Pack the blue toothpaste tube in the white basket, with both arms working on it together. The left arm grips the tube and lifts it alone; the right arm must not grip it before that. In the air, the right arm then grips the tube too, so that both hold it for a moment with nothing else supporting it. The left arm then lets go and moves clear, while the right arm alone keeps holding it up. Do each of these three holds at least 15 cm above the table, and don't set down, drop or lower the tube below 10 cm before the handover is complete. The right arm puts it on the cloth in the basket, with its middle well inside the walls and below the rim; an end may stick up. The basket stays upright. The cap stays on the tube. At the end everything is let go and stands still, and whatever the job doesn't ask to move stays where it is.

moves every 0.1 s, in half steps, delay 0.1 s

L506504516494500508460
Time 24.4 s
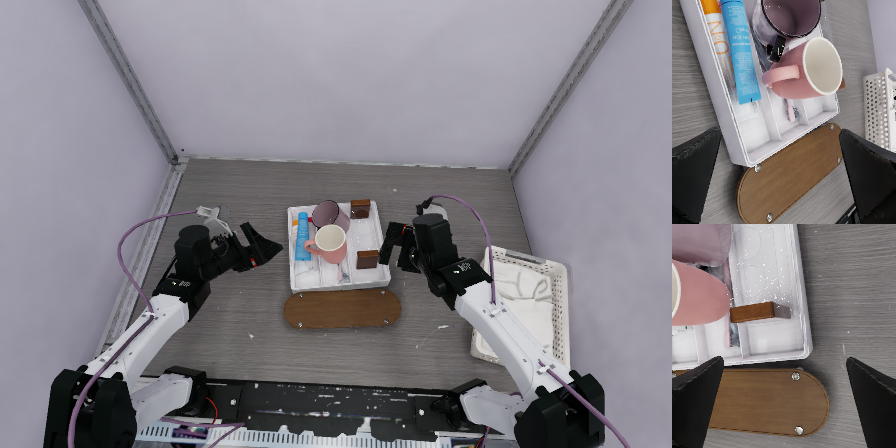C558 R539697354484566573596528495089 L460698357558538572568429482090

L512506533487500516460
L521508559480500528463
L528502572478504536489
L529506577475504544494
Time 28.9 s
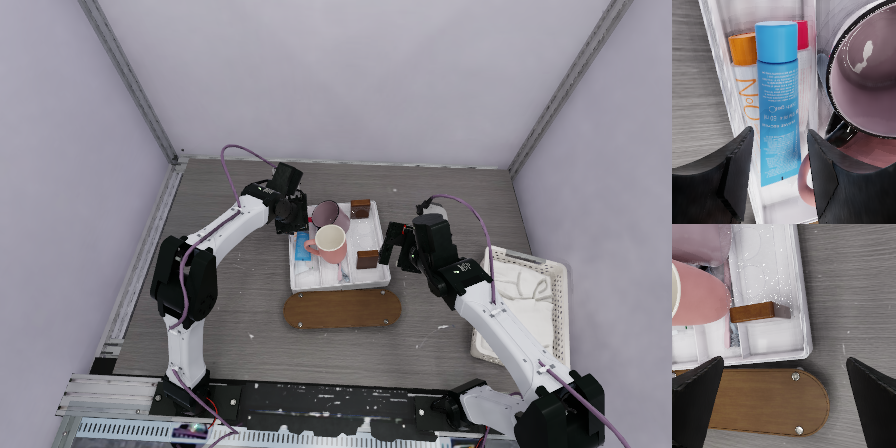C558 R539697354484566573596528495089 L476721384520588543598478500041

L505532504501494498500
L506530502501494498500
L506526502502494496500
L506526502502494496500
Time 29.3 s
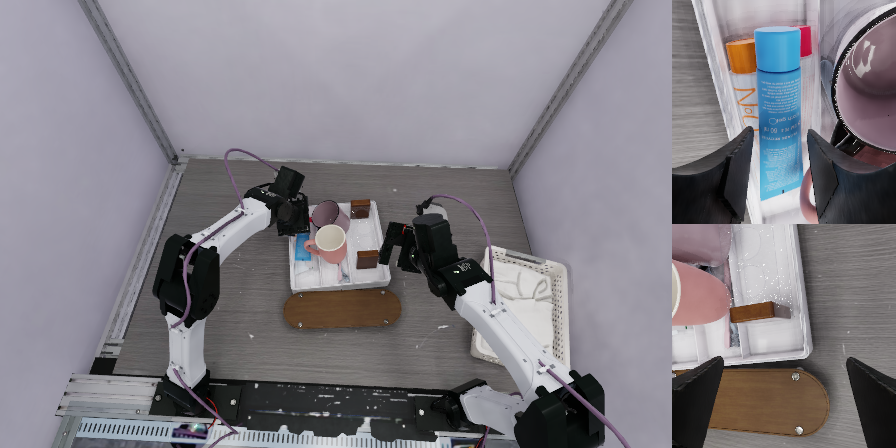C558 R539697354484566573596528495089 L476725384520588543598478500041

L506526502502494496500
L507528503
L506524502
L504520502
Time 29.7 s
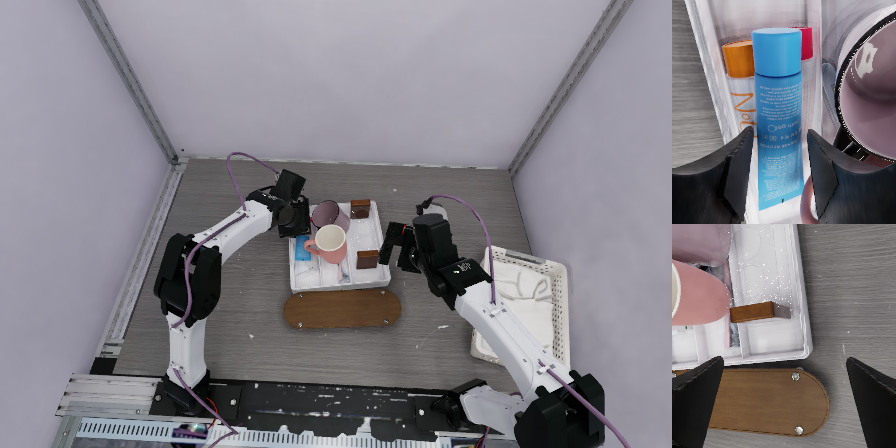C558 R539697354484566573596528495089 L477727384520588544598478500041

L502514501
L501514503
L502514501
L502514501
L500514500
L500514500
L500514500
L500514500
L500514500
L500514500
L500514500
L500514500
L500512500
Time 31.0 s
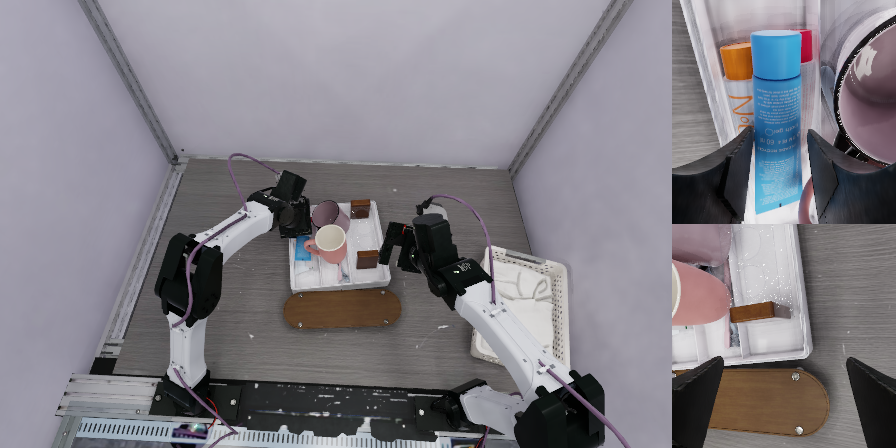C558 R539697354484566573596528495089 L477727385520587544597477501041

L501512498
L499512497
L500514496
R500500500500500500475 L500512496497500501460
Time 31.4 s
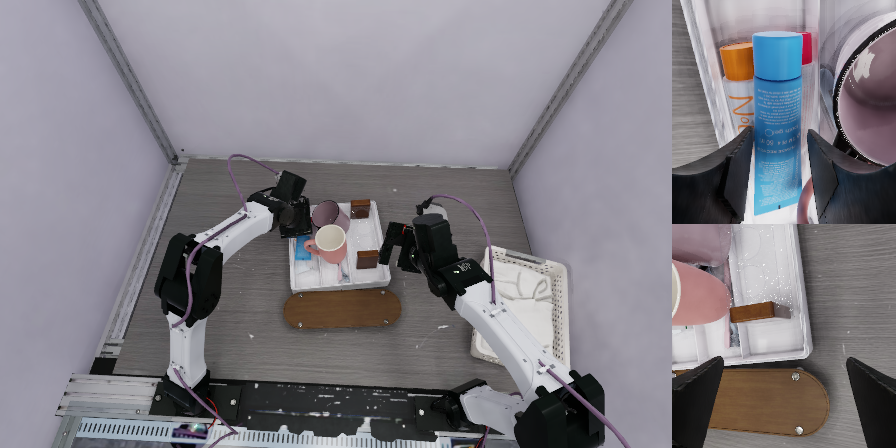C558 R539697354484566573596528495089 L477727385520587545597477502041

R500500500500500500475 L498512495497500501460
R500500500500500500482 L500512496498502499467
L500512494496502498467
L502512494496502498467
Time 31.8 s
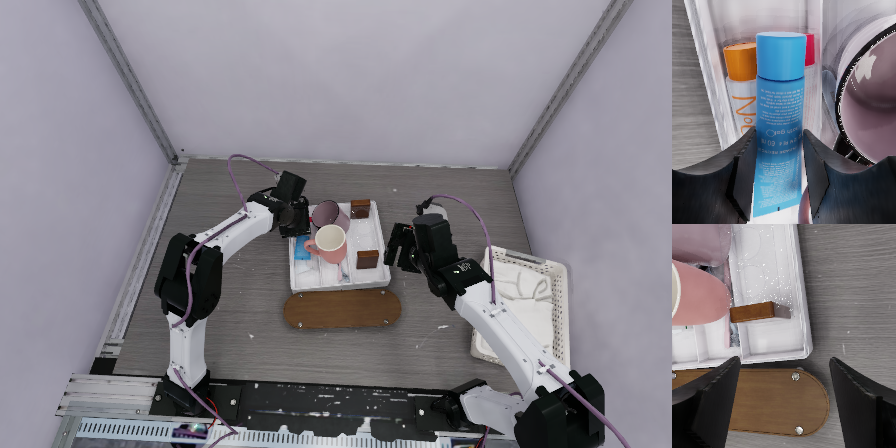C558 R539697354484566573596528495064 L477728385519587546597477502034

L502512494
L500512494
R484492496500502506500 L487500495496508498490
R469482491499502513500 L473486493496512498490
R447470487500504522500 L458462491496520498490
R429456483499506528500 L447438487496528498490
R420442484501508535500 L449410481495528485490
R423436487502512538500 L458382476496526472490
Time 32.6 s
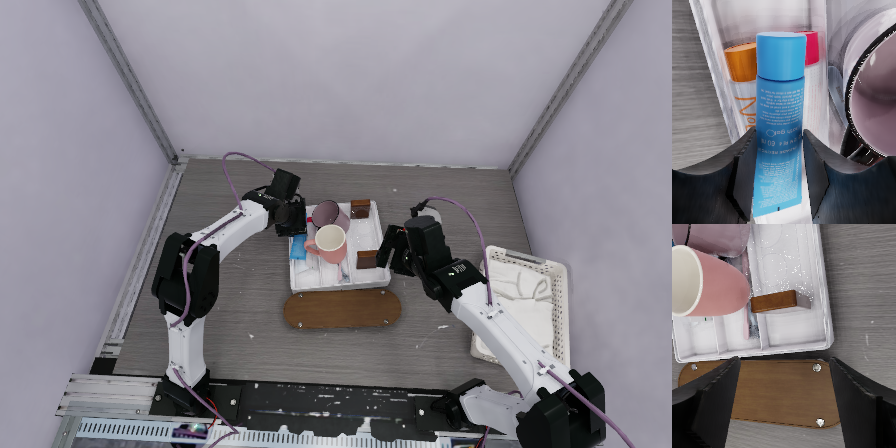C558 R532696351479566572593536495064 L474727385524587542597475496034

R448452494501512529500 L474388480498520473490
R451456493500514526500 L494372482501520466490
R451454493500514526500 L519358480504522458490
R452454495502512522500 L526366478504522460490
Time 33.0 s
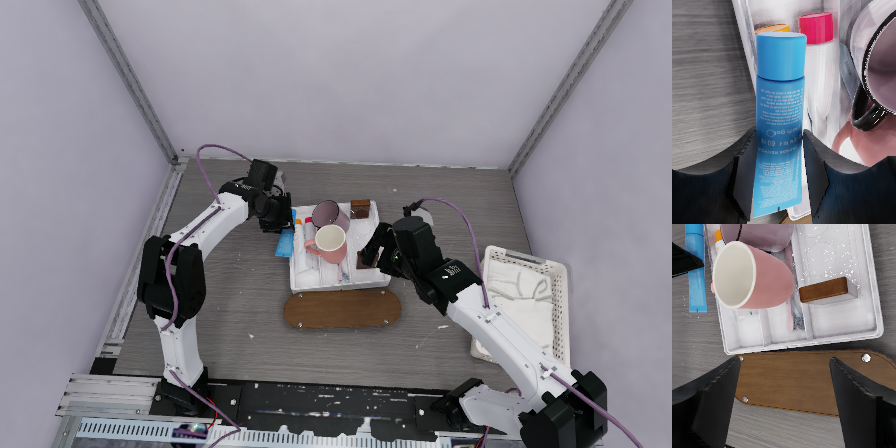C558 R523690349472563572587548492064 L468720384534587536594466494034

R450452496503512525500 L535358467506522455490
R450454496501514524500 L537356463505522452490
R453460498502512522500 L535368463506520455490
R451458499503512525500 L545370454506520450490
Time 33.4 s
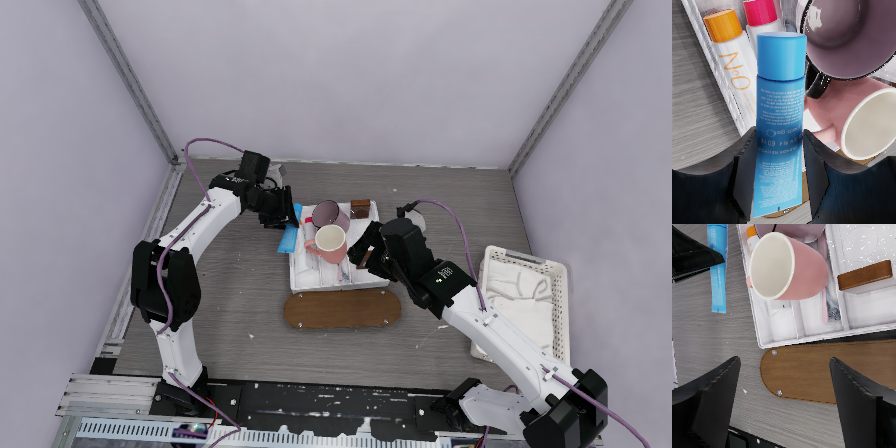C558 R514686346467561572581557489064 L472709380549581531587452488034

R450462501502514527500 L555370447504520448490
R455462505503512525500 L549382449505516452490
R450460510504512526500 L556388443506518450490
R453460515508512527500 L560394438504518448490
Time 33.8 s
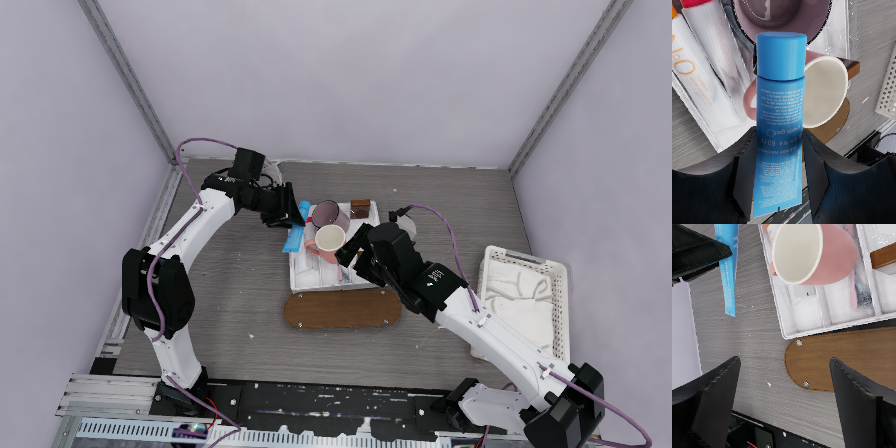C558 R508685344464560571575564485064 L478700375564572528577438485034

R454462516509512525500 L561402441506518450490
R454466516509510519500 L568396435506522448490
R458474517509508515500 L571388434508522445490
R462478519509506510500 L565392438508522449490
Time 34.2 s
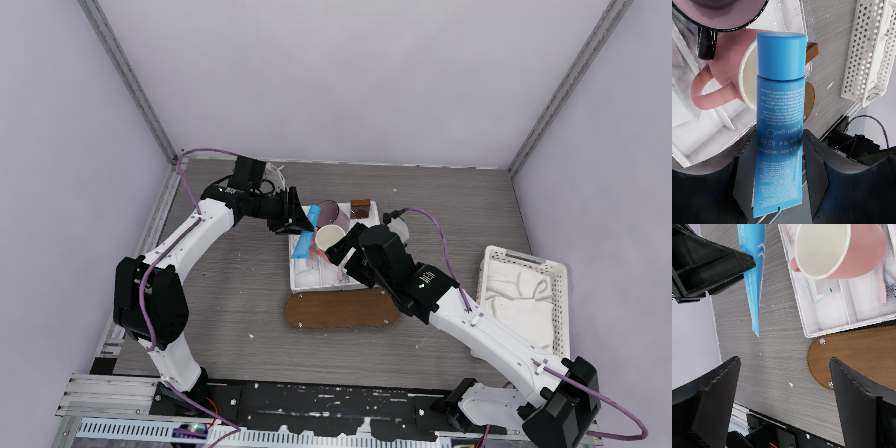C558 R502684344461557572570569483064 L485695368576561523565425484034

R463478521510506508500 L557392441507520451490
R465476522510506508500 L549394449510520454490
R465476522511506509500 L539402453511518459490
R467480523511506509500 L527420466509514469490
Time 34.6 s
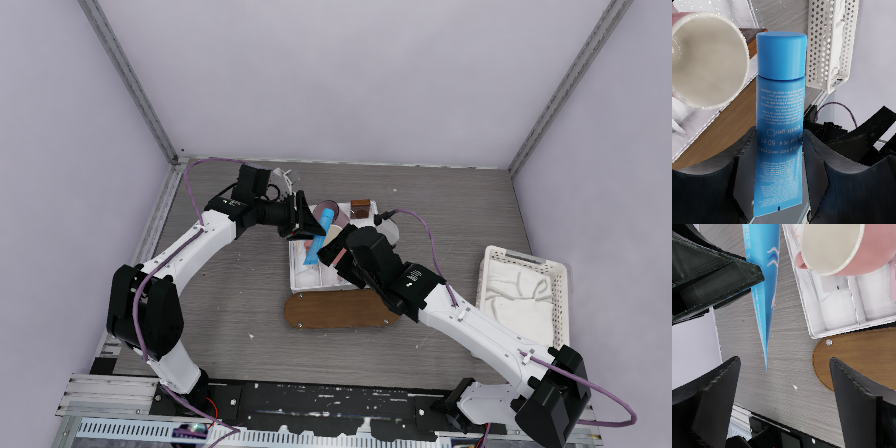C558 R498686345461558572570569482064 L493690362586548518551416483034

R469482522511506509500 L516432478509510478490
R471484523510506508500 L508444486507508483490
R476482520510506506500 L504452486507508488490
R479482519510504506500 L501460487506508490490
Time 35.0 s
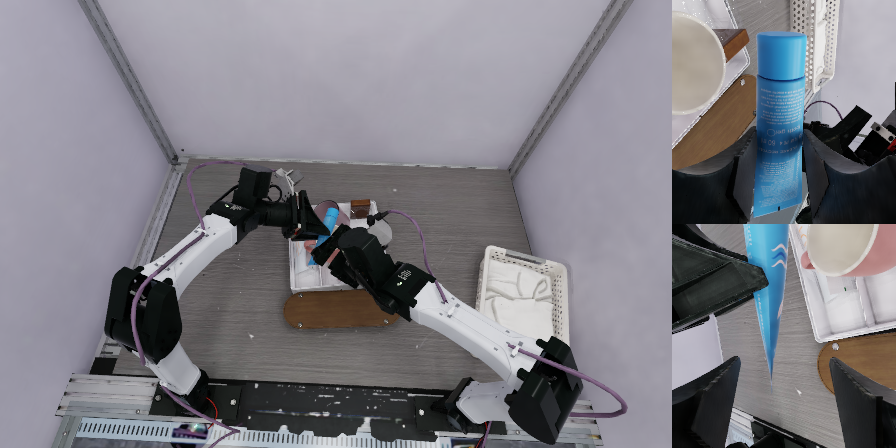C558 R495688346461557572569570482064 L495688361588543518546413482034

R480478518510504506500 L500466489504508491490
R480478518510504508500 L499470491504506491490
R480482518508504506500 L499474493503506493490
R481480514508504506500 L499474493503506493490
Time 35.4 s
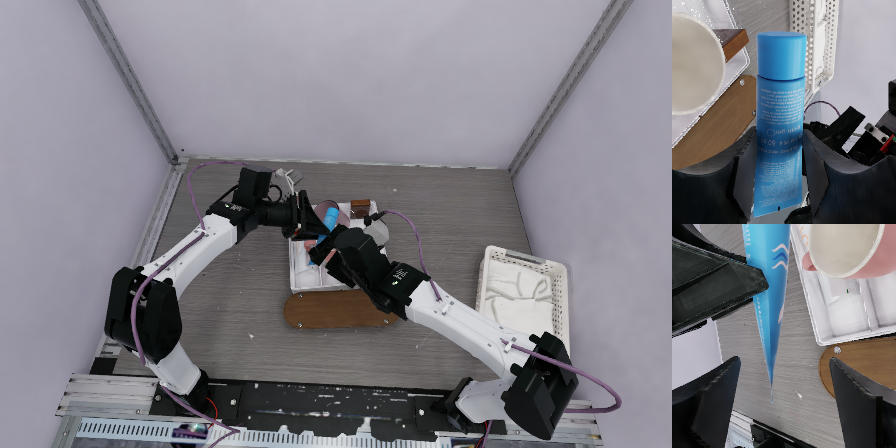C558 R493689347461557572569570482064 L495688361588543518546413483034

R484476513510504506500 L499474493503506493490
R486470512510504508500 L499474493503506493490
R488470512510504508500 L499474493503506493490
R490472513510504508500 L499474493503506493490
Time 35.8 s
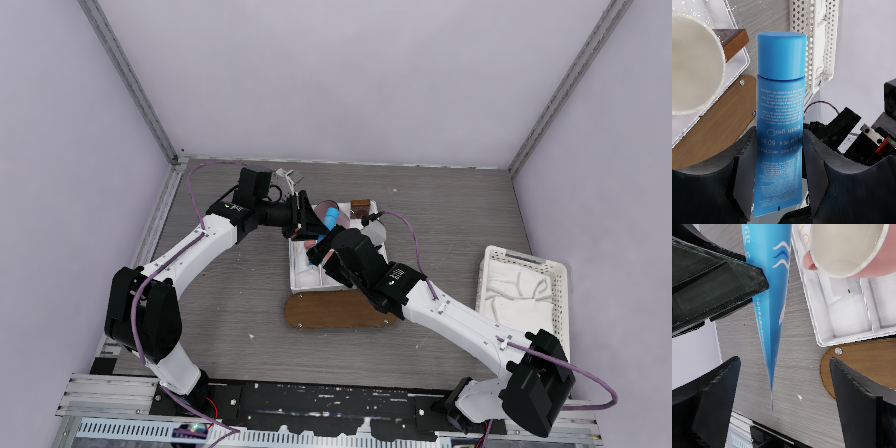C558 R492690347461557572569570482064 L495688361588543518546413483034

R490472513508504506500 L499474493503506493490
R491474511508504506500 L500474494503506493490
R491474511508504506500 L501474492503506493490
R493474512508504506500 L500476494504504495490
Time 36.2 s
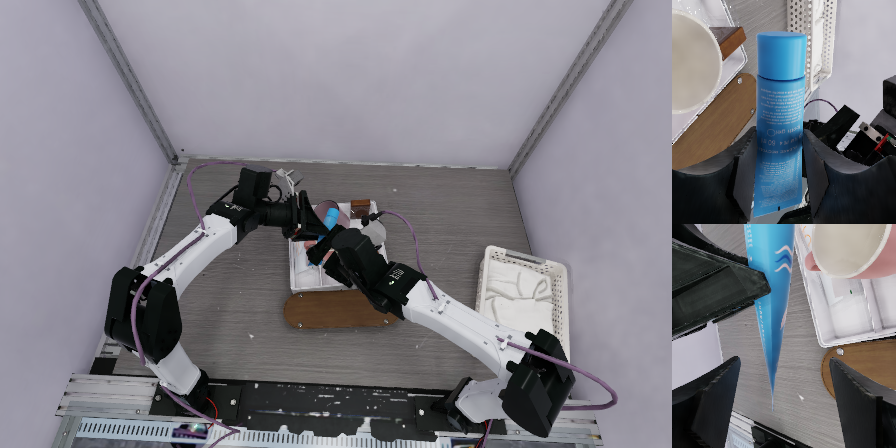C558 R492690347461557573569570482064 L495687361589543517545412483034

R493474512508504506500 L502478496504504495490
R493474512508504506500 L501480498504502495490
R491474511508504506500 L501478498504502495490
R491474511508504506500 L501480498504502495490
R492476510507504505500 L501480498504502495490
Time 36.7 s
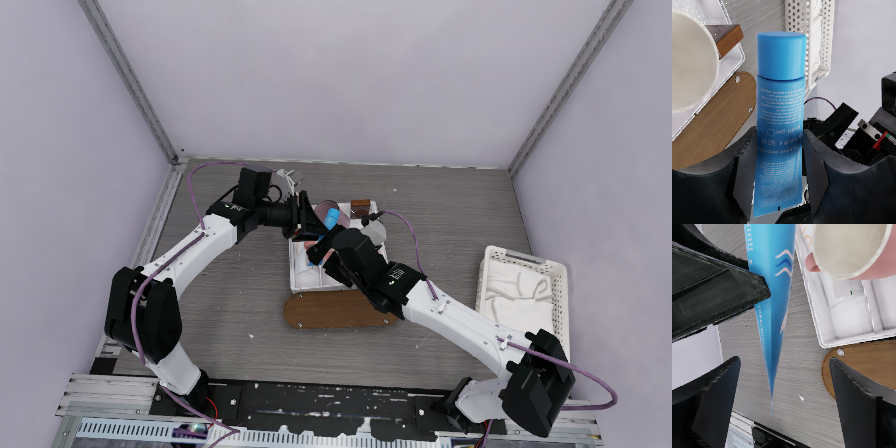C558 R492690347461556573569570482064 L495687360589542516545412482034

R492476510507504505500 L501480498504502495490
R492478508507504505500 L501480498504502495490
R492480508507502505500 L500480500506502496490
R492480508505502504500 L500480500506502496490
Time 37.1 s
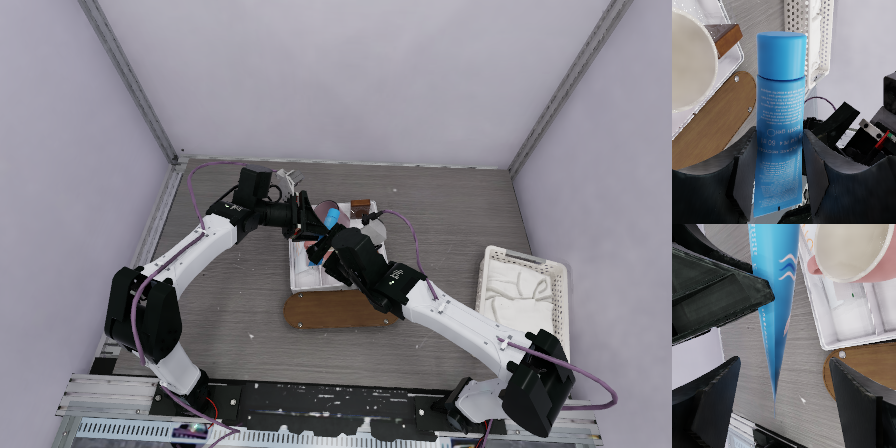C558 R492689348461556574568571482064 L495687360590542515544412482034

R493482506505502504500 L500482500
R493482506505502504500 L498482499
R493482506505502504500 L497484501
R493482506505502504500 L497484501
R493482506505502504500 L497484501
R493482506505502504500 L497484501
R493484506505502504500 L497484501
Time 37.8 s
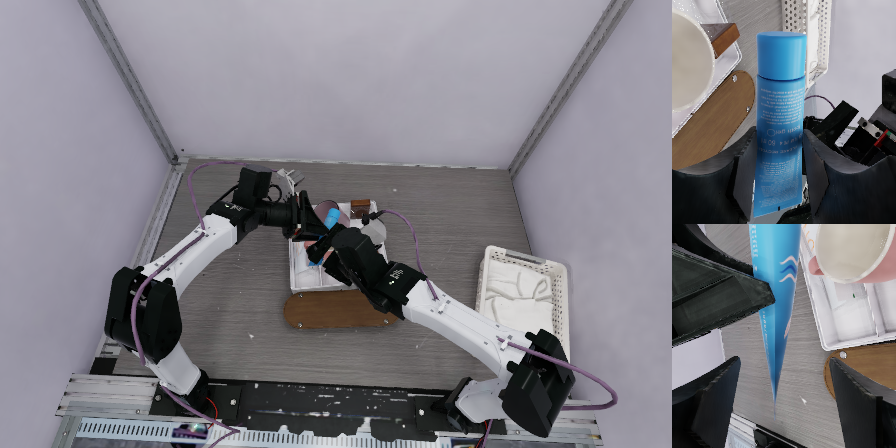C558 R492689348461555574568571483064 L496687360590541515543412482034

R493486506 L497484501
R497492503 L497486501
R499496502 L499486502
R499498502 L500488500
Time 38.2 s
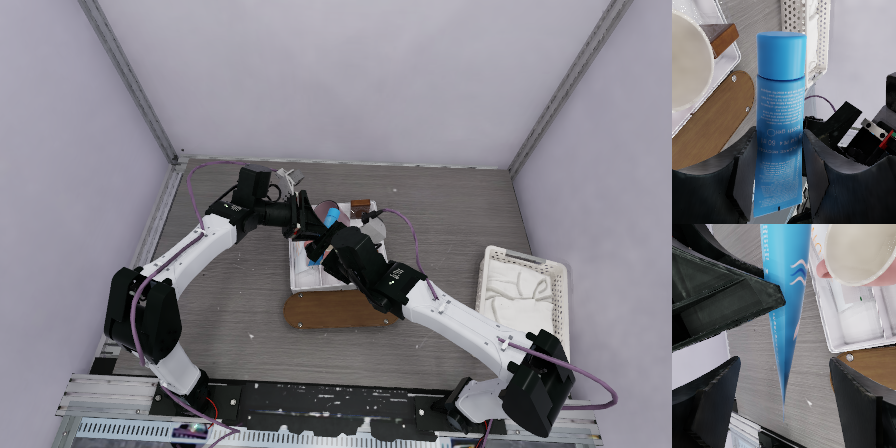C558 R491687348461553575567572483064 L495686360590541515543412482034

L500492500
L500492500
L500492500
L500492500
L500492500
L500494500
L502494501
L501496503
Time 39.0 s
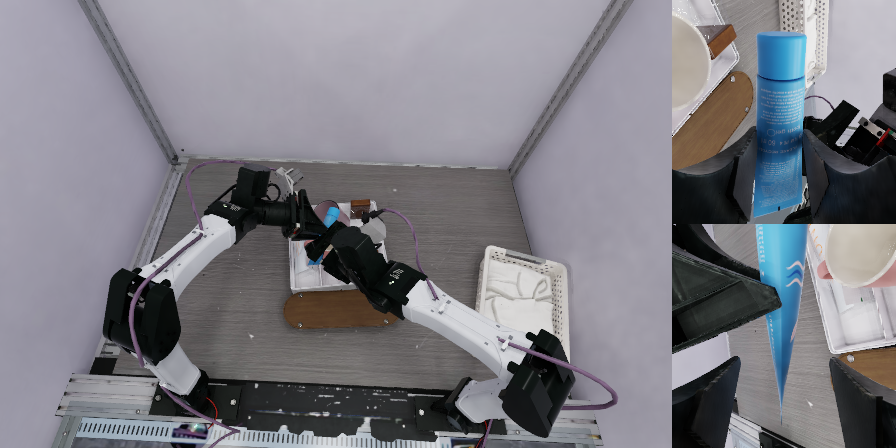C558 R491687349461553575567573483064 L495685360590540516543412481034

hold
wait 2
R498500499500500500460
R500500500500500500460
R500500500500500500460
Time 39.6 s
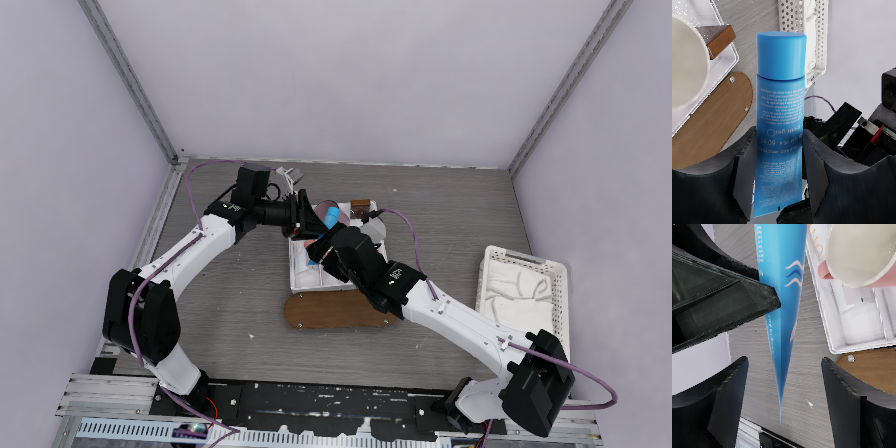C558 R491687349461553575567573483039 L495685360590540516542412480034

R500500500500500500474
R500500500500500500479
R504506500499500497491
R504506500499500497491
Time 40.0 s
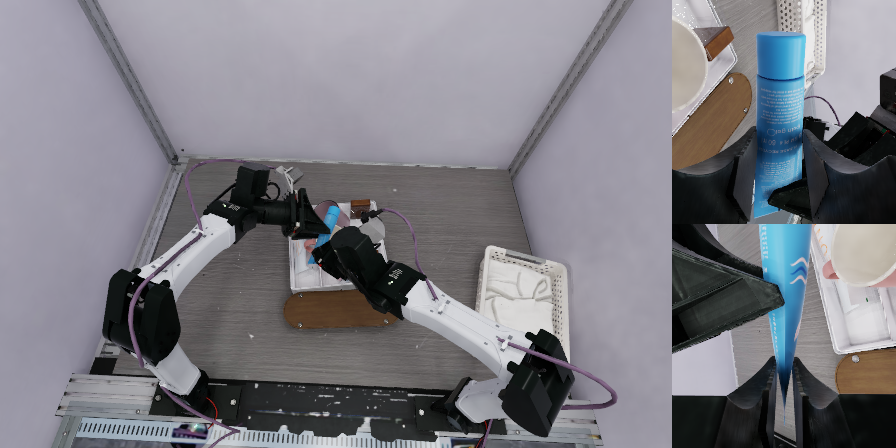C558 R490686349460552576566573484010 L495684360591540516542412480034

R504506500499500497491
R504506500
R504506500
R504506500
R504506500
R504506500
R504506500
R504506500
R504506500
R503506499
R503506497
R502506496
R503506497
R503506497
R503506497 L500502500499500502522
R503506497 L500502500499500502522
R503506497 L500502500499500502521
L499506497
L499510497493498501500
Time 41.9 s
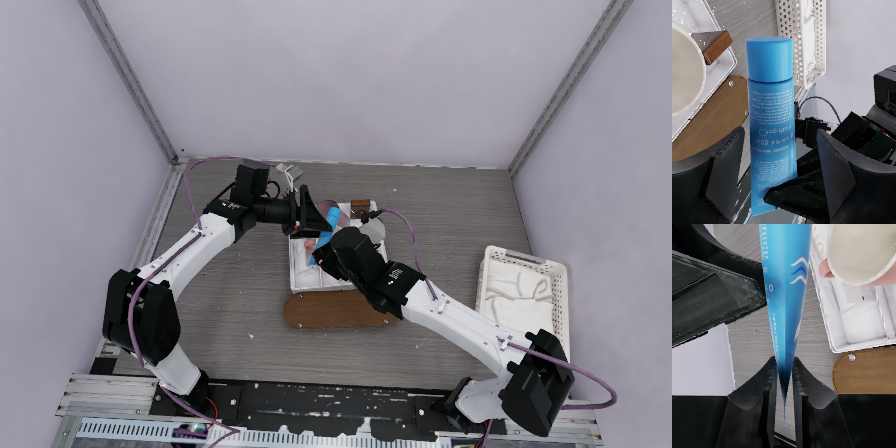C558 R491687348461553575567573483010 L495683361591539516542412477055

L499510497493498501500
L499512497493498501500
L474498504493498501500
L452486512493498501500
L428478522493494501500
L416478526491492501500
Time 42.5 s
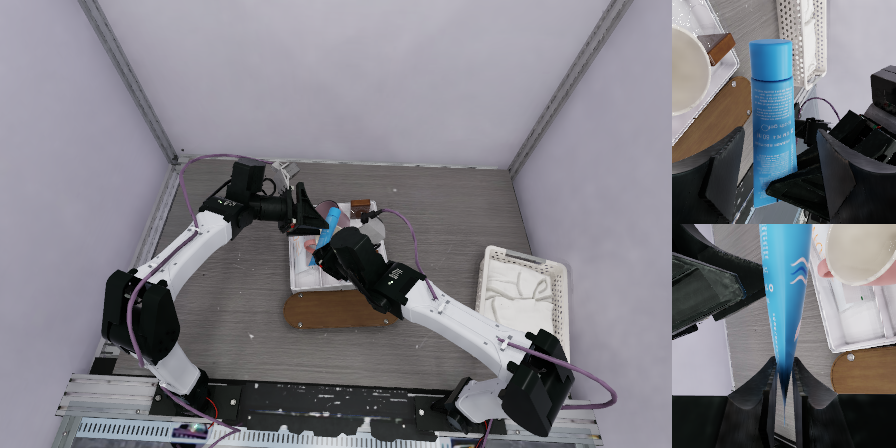C558 R491687348461553575567572483010 L492681363590539518542412477055

L420488516488494502500
R519498495497500497491 L422498515487490501500
R541498491496500490491 L423502518485488500500
R556498484495500487491 L424508520486484498500
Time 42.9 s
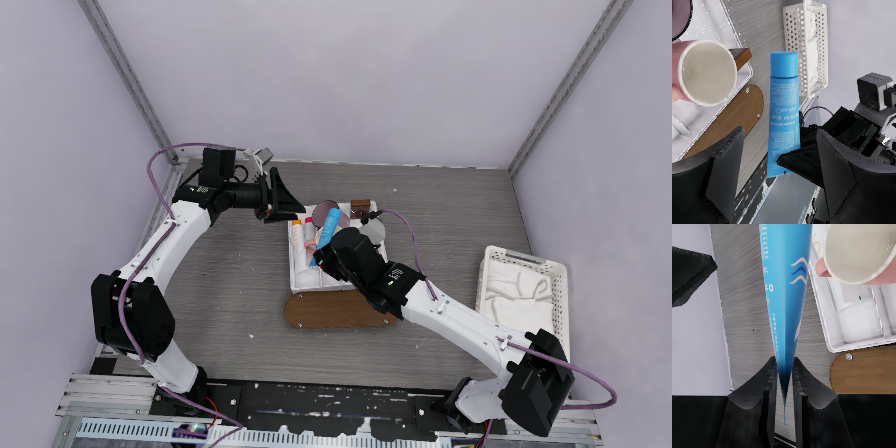C558 R491688348462554575568571483010 L479677370589539526544413478055

R581494477491500481491 L436508519486486498500
R593492469490500478491 L448508515488488497500
R600494464488498476491 L459508511488492497500
R577500465489496480491 L472508506488494497500
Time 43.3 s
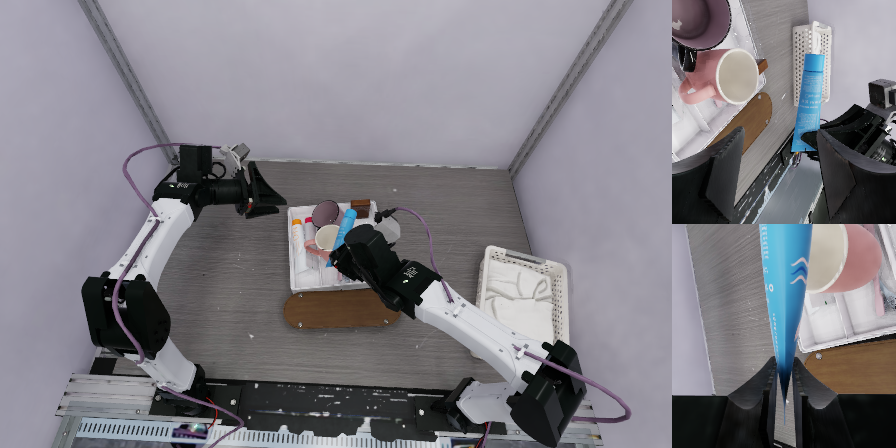C558 R502687347468559574573565480010 L468676374586539533546413483055

R578506463485496479491 L483510499486498496500
R581512462484494476491 L496514494486500496500
R595514459481496473491 L499516491486502496500
R578506463485496479491 L500516494486502496500
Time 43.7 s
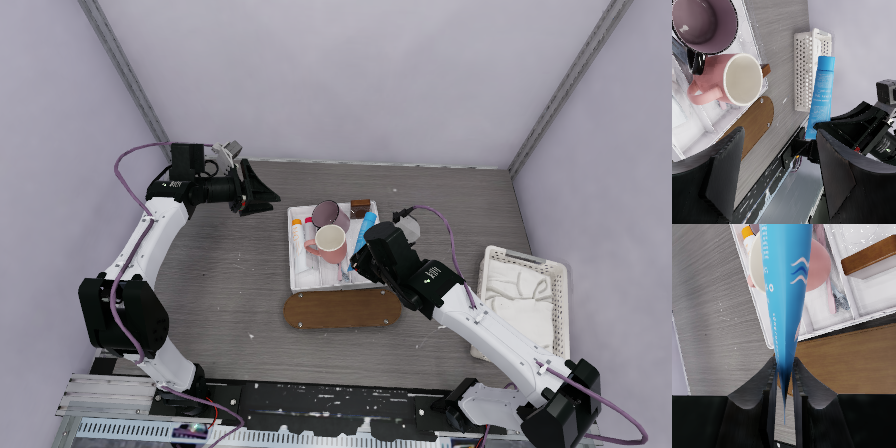C558 R514687345475565572580556477010 L465675376585539536547413484055

R577502461485494479491 L500516494486502496500
R579500461485494479491 L500516494486502496500
R590500460484496476491 L500518494486500496500
R574494464488496482491 L500518494486500498500
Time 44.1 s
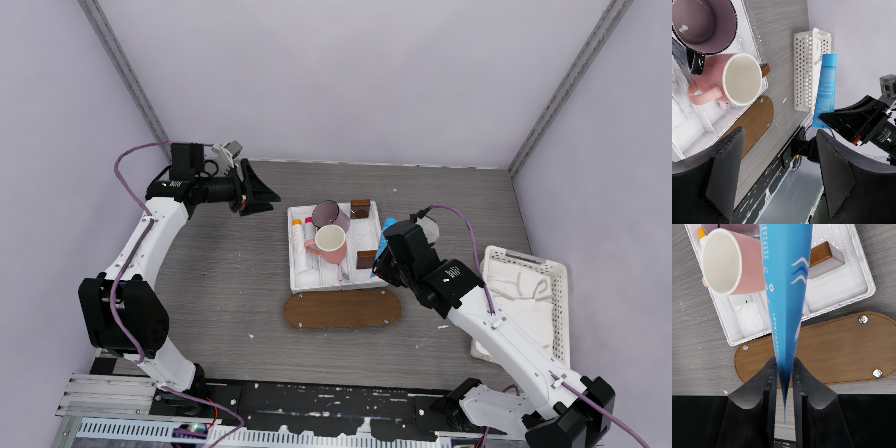C558 R527689342484572568585545473010 L465675376585539535547413483055

R572490463488494482491 L500518494486500498500
R574490462486494481491 L500518494486500498500
R587492463485494479491 L500518494486500496500
R570488466488494482491 L500518494486500496500
